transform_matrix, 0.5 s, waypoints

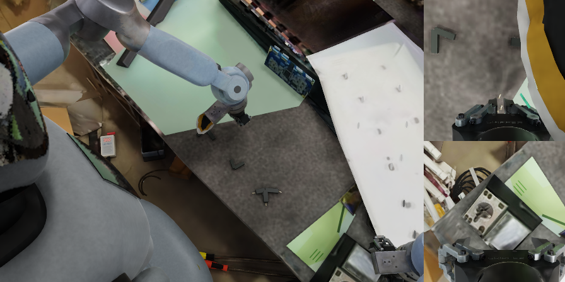R 459 -420 141, 0 0 -100, 62 78 0, 103. L 537 137 21, 21 0 -98, 1 100 0, 12. Camera 105 -222 1100, 27 31 -91, 76 -65 0
right matrix: -0.782 0.624 0.000 0.459 0.624 0.782 0.003 -0.420 0.002 0.003 -1.000 0.141; gripper: 0.103
left matrix: -0.977 0.011 0.214 0.537 0.011 1.000 -0.001 0.137 -0.214 0.001 -0.977 0.021; gripper: 0.012

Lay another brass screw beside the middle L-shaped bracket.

right matrix: -0.781 0.625 0.000 0.459 0.625 0.781 0.003 -0.420 0.001 0.002 -1.000 0.141
left matrix: -0.977 0.012 0.213 0.538 0.013 1.000 -0.001 0.136 -0.213 0.002 -0.977 0.010; gripper: 0.010
